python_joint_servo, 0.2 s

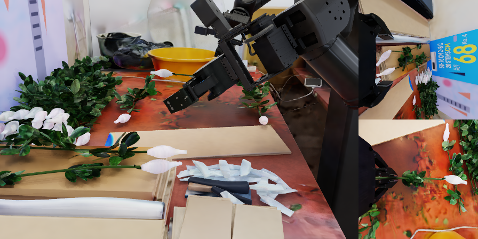R joints 80 -75 -40 -138 -117 23 -55, 237 -348 125, 25 -6 -97, -26 -97 -1, 6. L joints 24 7 25 -152 -18 69 -55, 362 332 241, 80 -22 -56, -26 -97 0, 107. Camera 319 1005 452, 4 -94 -34, -100 -4 0
right.servo_j([1.390, -1.315, -0.691, -2.417, -2.040, 0.395, -0.965])
right.gripper.move(0.006)
left.servo_j([0.412, 0.117, 0.441, -2.647, -0.311, 1.210, -0.961])
left.gripper.move(0.107)

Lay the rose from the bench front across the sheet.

right.servo_j([1.383, -1.365, -0.754, -2.364, -1.974, 0.575, -0.844])
right.gripper.move(0.003)
